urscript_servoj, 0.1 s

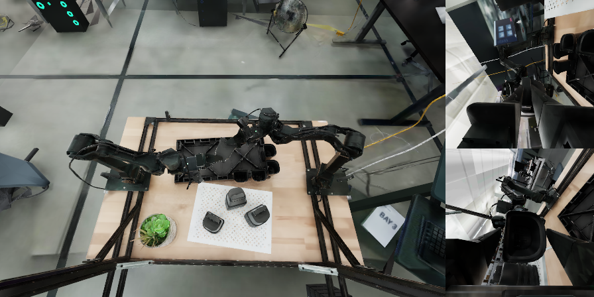R joints -26 98 59 36 -51 71, 84 6 270, -42 91 -4, 26 8 -96, 78. L joints -3 78 34 42 -16 106, 21 39 269, 21 -98 -1, 26 6 -96, 11. Camera -257 21 941, 43 1 -90, 2 -100 0
servoj([-0.4583, 1.7110, 1.0214, 0.6315, -0.8884, 1.2432]) # right
rq_move(6) # right
servoj([-0.0454, 1.3642, 0.5993, 0.7411, -0.2867, 1.8435]) # left
rq_move(220) # left

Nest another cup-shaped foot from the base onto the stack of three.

servoj([-0.4756, 1.7091, 1.0268, 0.6138, -0.9030, 1.2409]) # right
rq_move(0) # right
servoj([-0.0536, 1.3639, 0.5908, 0.7533, -0.2970, 1.8434]) # left
rq_move(255) # left
